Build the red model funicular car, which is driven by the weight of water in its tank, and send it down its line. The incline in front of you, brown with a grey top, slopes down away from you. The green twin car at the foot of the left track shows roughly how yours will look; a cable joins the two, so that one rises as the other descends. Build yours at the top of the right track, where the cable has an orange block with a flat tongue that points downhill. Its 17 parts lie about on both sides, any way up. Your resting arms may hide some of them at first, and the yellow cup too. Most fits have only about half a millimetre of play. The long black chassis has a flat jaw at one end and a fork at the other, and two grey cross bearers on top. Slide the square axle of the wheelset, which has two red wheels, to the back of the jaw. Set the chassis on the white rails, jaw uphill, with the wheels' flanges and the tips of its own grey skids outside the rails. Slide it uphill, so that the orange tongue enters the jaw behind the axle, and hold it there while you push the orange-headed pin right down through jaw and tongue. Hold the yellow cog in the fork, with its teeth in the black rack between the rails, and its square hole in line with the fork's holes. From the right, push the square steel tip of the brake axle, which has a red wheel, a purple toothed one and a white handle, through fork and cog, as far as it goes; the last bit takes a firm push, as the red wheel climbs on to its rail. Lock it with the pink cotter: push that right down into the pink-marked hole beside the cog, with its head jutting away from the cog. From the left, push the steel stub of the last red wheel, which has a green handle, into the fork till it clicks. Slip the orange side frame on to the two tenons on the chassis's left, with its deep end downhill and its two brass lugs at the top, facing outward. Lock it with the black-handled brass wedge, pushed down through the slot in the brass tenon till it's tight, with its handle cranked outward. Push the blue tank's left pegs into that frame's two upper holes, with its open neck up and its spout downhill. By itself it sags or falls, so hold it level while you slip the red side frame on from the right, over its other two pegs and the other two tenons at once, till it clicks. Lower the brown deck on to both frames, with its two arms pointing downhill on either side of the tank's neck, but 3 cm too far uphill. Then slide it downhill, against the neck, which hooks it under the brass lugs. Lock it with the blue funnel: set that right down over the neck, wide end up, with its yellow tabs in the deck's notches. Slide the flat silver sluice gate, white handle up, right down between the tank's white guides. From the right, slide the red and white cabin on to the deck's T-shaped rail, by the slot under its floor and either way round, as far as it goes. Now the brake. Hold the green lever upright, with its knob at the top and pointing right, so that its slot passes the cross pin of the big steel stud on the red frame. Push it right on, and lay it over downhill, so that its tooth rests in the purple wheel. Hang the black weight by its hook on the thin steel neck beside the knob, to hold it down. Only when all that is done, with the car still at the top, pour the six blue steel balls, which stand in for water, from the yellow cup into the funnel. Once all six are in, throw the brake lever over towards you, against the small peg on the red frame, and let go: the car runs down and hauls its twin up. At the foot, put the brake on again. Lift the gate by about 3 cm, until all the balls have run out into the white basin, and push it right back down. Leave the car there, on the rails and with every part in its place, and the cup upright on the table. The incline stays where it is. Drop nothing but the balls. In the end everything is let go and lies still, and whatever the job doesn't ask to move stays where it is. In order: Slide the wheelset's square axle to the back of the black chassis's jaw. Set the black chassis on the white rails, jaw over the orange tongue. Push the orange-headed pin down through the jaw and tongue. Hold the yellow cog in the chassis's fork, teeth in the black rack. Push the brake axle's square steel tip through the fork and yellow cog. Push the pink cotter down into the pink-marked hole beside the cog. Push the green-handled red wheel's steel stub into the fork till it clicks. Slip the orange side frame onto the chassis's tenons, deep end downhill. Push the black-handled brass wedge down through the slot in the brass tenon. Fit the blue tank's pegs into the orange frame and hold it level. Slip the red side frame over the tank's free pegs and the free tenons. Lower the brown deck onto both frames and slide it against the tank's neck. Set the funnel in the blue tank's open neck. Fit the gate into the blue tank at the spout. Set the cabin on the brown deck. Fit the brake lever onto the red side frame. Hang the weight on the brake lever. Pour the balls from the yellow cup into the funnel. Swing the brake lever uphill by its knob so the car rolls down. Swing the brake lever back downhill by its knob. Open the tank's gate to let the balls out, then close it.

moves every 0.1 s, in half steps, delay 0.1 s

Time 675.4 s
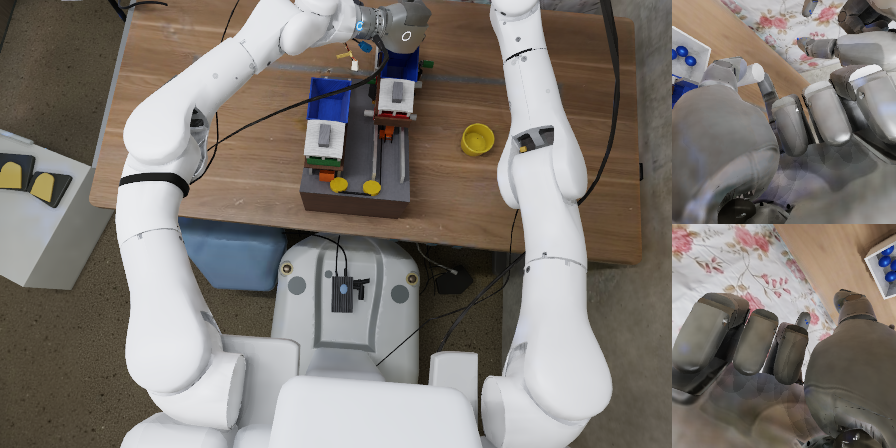C578 R556694419527596511496512401032e572645292 L536698397517550585599490486014e438642303

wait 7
L500500500
L500502500
L500504500
L500506500
L500504500
hold
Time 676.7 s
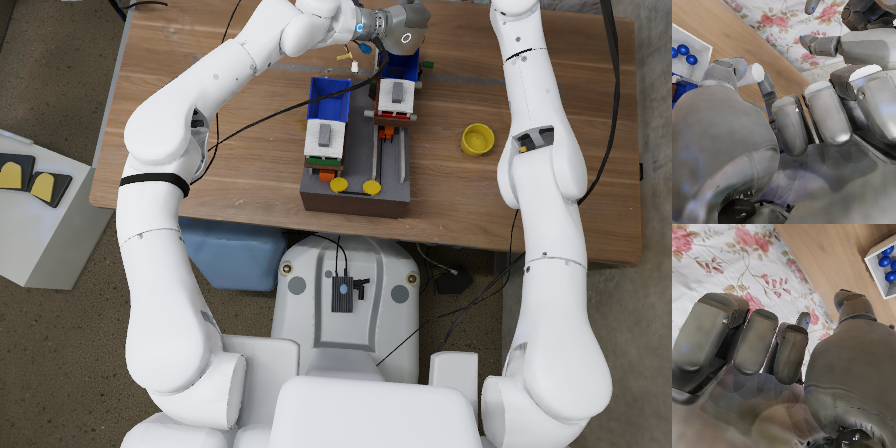C578 R556694419527596511496512401032e572645292 L536698397517550585599490486014e438642303

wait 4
L500504502
L500510500
L500514500
L500514500
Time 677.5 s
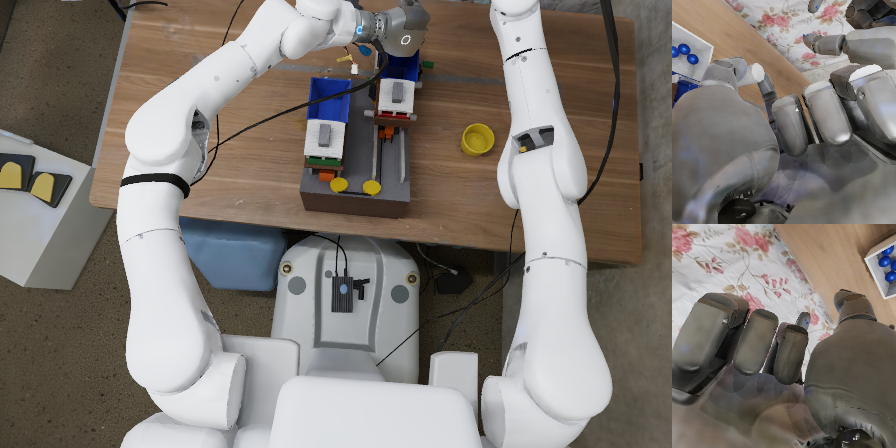C578 R556694419527596511496512401032e572645292 L536700397517550585599490486014e438643303

L500512500
L500510500
L500506500
hold
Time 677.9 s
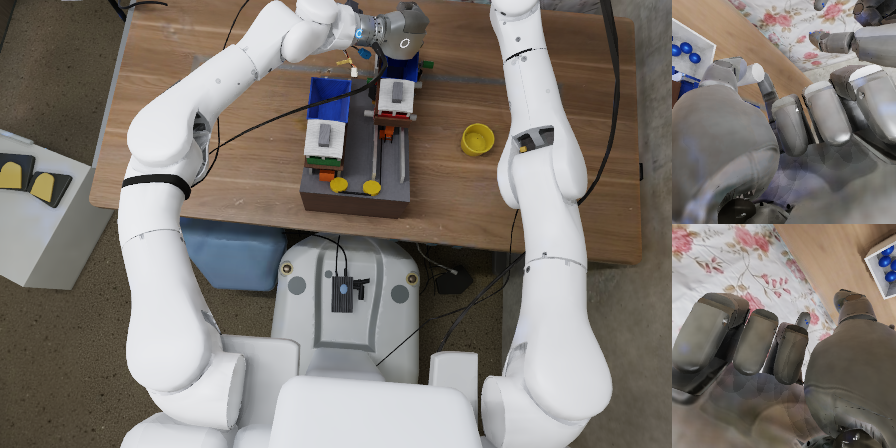C578 R556694419527596511496512401032e572645292 L536702397517549585599490486014e438644303

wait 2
L500502500500500500528
L500500500500500500528
R509498471500492504508 L496490482500500500519
R517498442503482510508 L493474467
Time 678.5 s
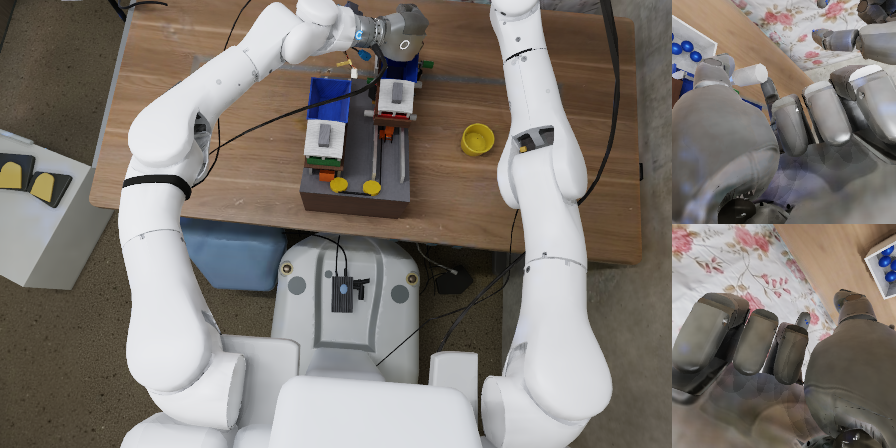C578 R556693417526596511498512401035e577648290 L536703395517550585599490486035e436644303

R520502440505482510500 L491468465
R512506437505480510508 L483460469498500496500
R510500431505478514507 L475454472495500494500
R518500438505482512500 L474452480497498494500
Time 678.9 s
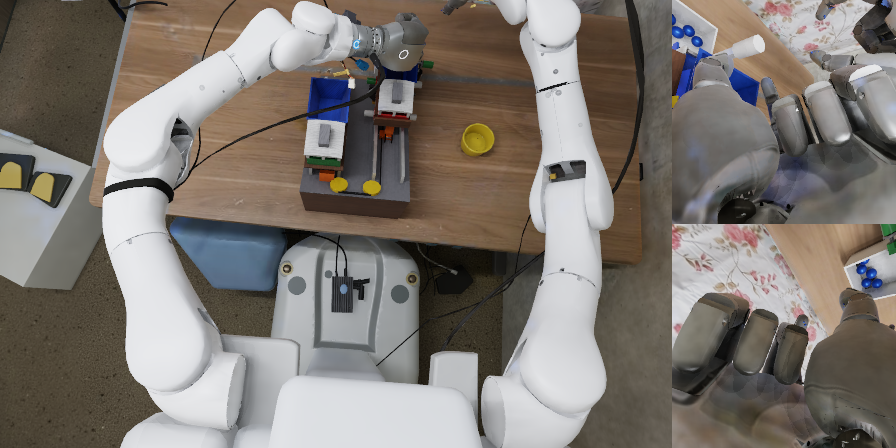C578 R559693406517597517509515402043e591659283 L535699388518552583598488486035e430643301

R518502440505482510508 L463444487495498488513
R514500438505480510508 L455438488491498485513
R522500438505480512505 L443432497488498483507
R520498438505480512508 L443430497488498483510
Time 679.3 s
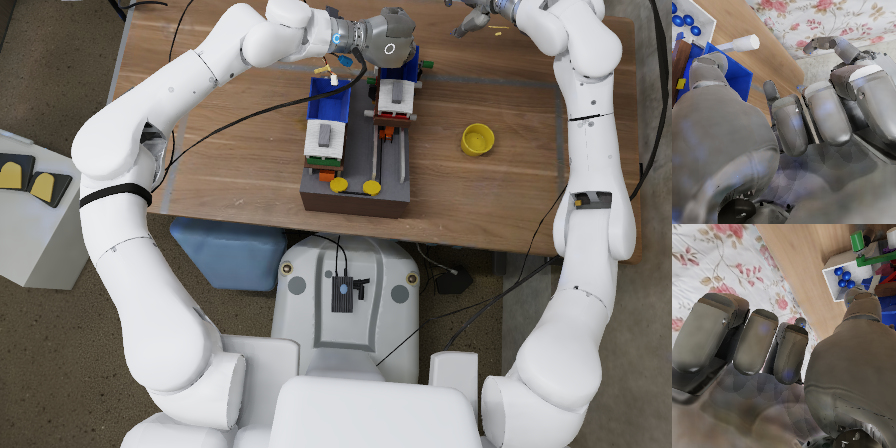C578 R563693393508597521521519404051e602666273 L528691383522556580597480487046e421641298

R522500436505482512507 L443430497488496483509
R519500442503484510500 L447436497491496485505
R515502462503490506500 L466454499495498490500
R511500471503492506500 L472462501497498492500
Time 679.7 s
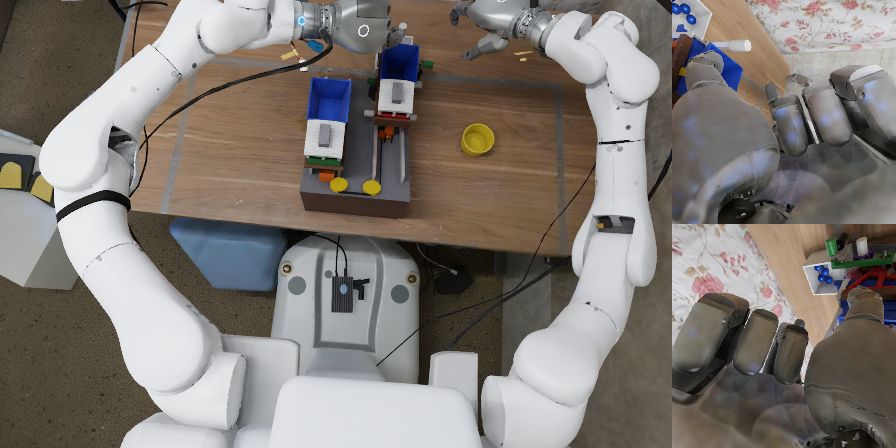C578 R566693382498597524531524408057e610668264 L519680381528560575594468491054e413639295

R507498469503490506500 L474462496495500492500
R511498471502490504500e522494478 L472462501495498492500
R510498477502492504500e518492482 L476466504497498492500
R508500481 L480472504497498494500
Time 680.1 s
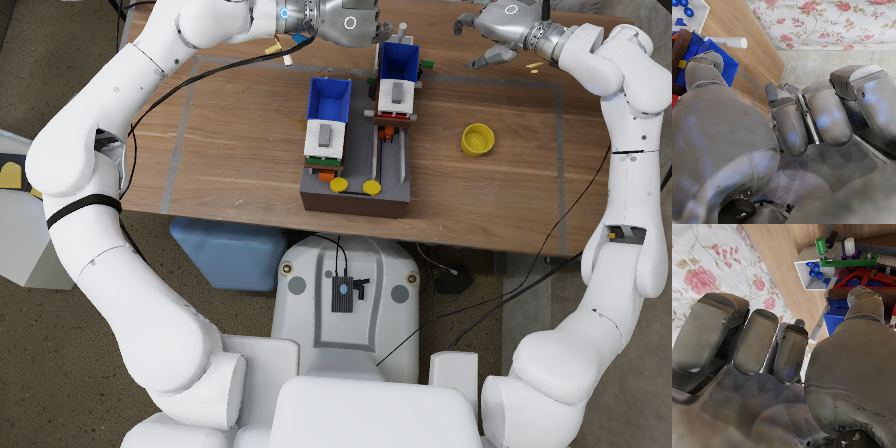C578 R568692376493596526536527410057e613668260 L515676379531562572593463492054e411637293

R502504484500496502500 L480476504
R503500486500496504500 L484476503500498496500
R505498487502496504500 L486474503
R509498489502496502500 L486476501500498496500
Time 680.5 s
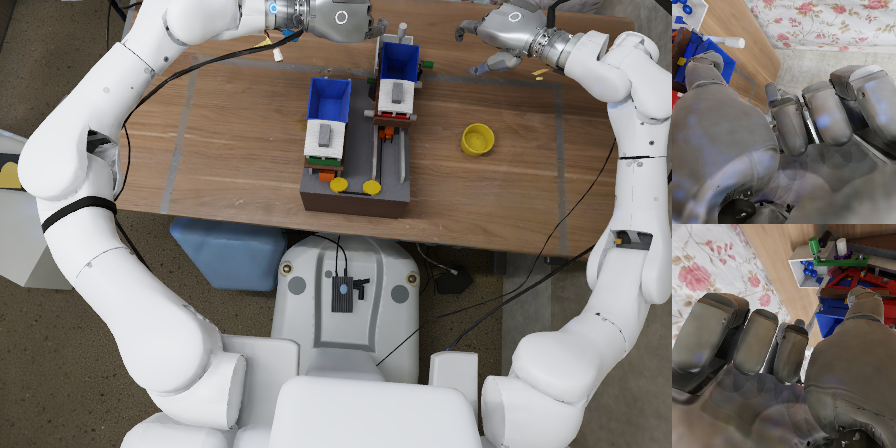C578 R568692373490596526538527412057e615668258 L512673379532563571592461493054e409637292

R507498489 L488478501498500496500
R503498494 L490482503
L495486507
L498488504
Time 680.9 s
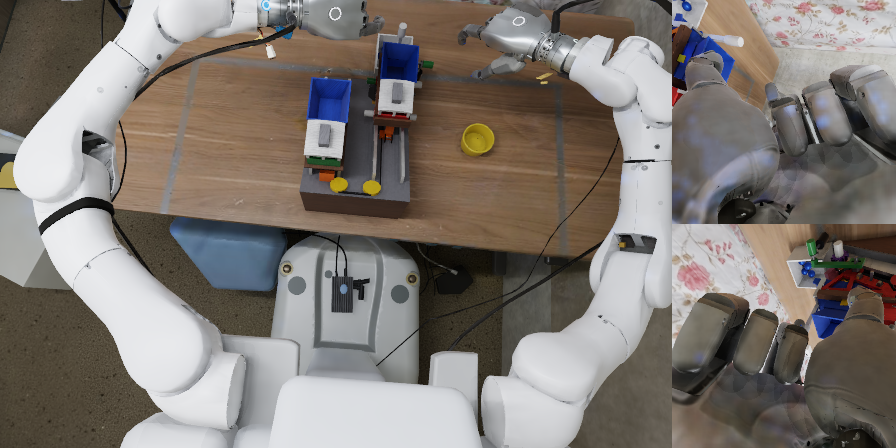C578 R569693371490596526539528412057e616668257 L510672379533564570591459494054e408636291

L498488504
R500496502 L498488504
L498488504
L498490504
L498494502
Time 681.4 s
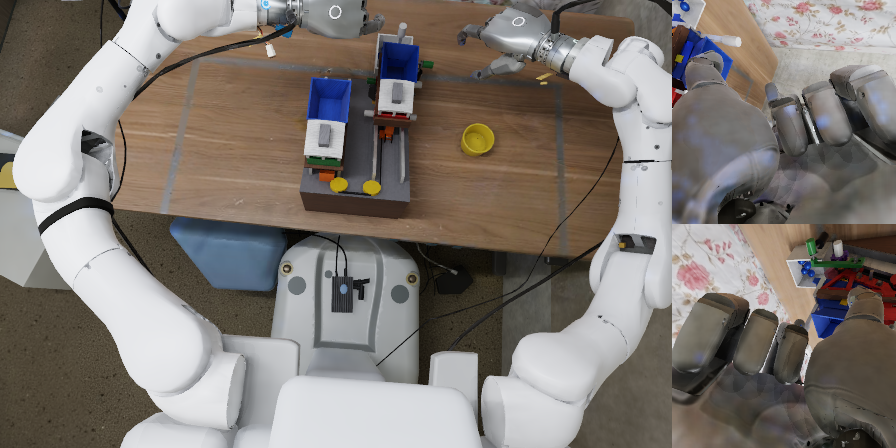C578 R569693371489596526539528412057e616668257 L510670379534563570591459494054e408636291

hold
hold
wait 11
L504496496490488503500
L509490491480478506500
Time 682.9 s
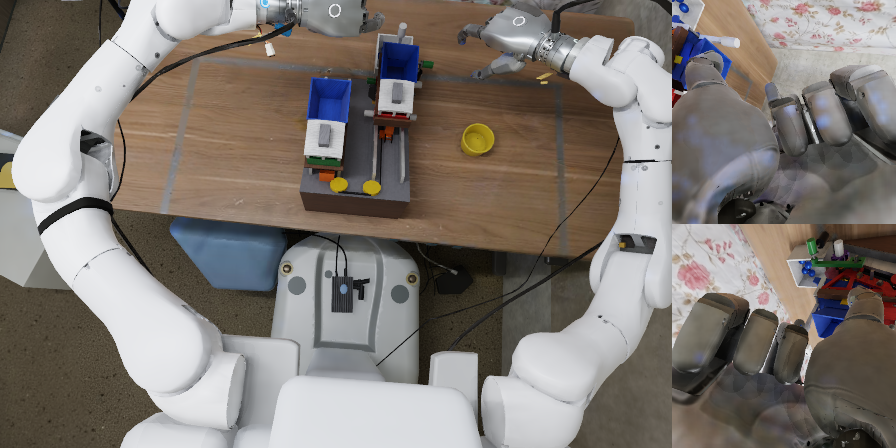C578 R569692371489596526539528412057e616668257 L510670379532564570591459496054e408636291

L515486487478478506495
L515488487478478506495
L517498486478478506493
L517504486479478508495
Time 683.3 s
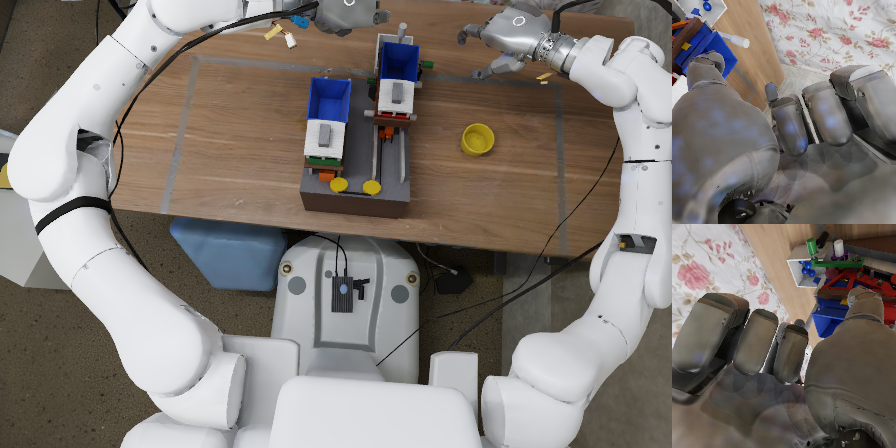C578 R569692371489596526539528412057e616668257 L512669377517576562591464519051e408634291

L517514488479476508494
L517522486478476506500
L519538484476478506494
L517548484476478506500
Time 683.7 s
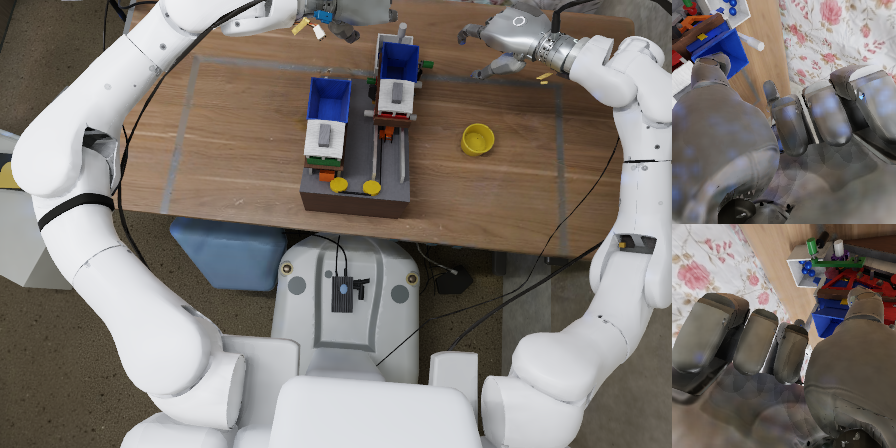C578 R569692371489596526539528412057e616668257 L514671375504586551588473540041e410633293

L517562484474476506494
L519570484474476506500
L519578484477478508500
L518578482476480506500
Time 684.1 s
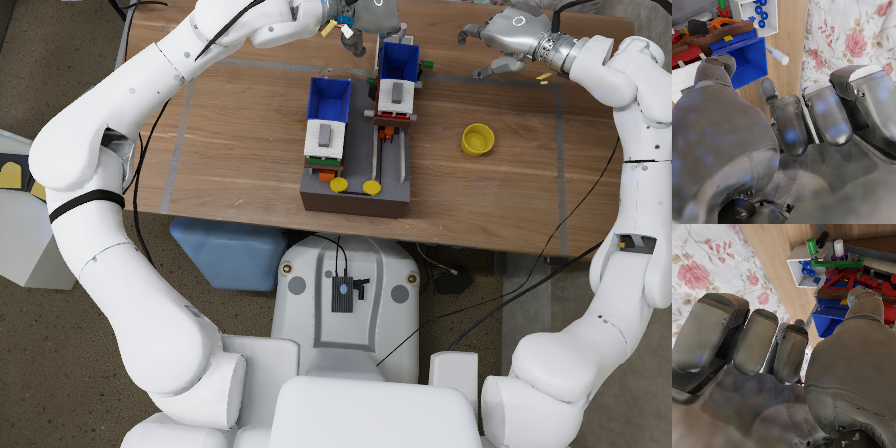C578 R569692371489596526539528412057e616668257 L517682373492593535580485558032e413636295

L513558487484486503500
L509550489488490503500
L509546491488490503500
L509546491488490503500
